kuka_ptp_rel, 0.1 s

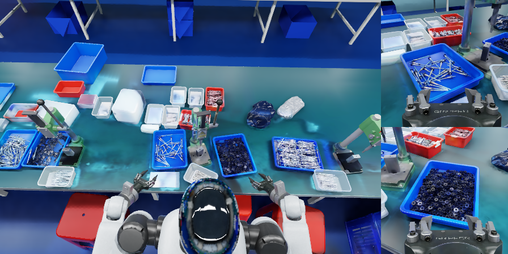R joints -108 58 62 130 19 -40 -37, 363 -313 142, 72 32 -62, 42 -91 3, 62. L joints 121 -67 -64 -136 -26 30 29, 341 273 160, 79 -34 -51, -39 -92 1, 64. Camera -101 36 1273, 57 3 -82, 5 -100 1

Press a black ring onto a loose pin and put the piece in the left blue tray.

R: PTP_REL {A1 5.52, A2 -7.50, A3 -6.73, A4 -3.73, A5 4.91, A6 0.14, A7 2.86}
R: GRIP(22.9)
L: PTP_REL {A1 -3.29, A2 2.92, A3 4.74, A4 1.21, A5 -0.27, A6 -0.68, A7 -1.94}
L: GRIP(59.6)
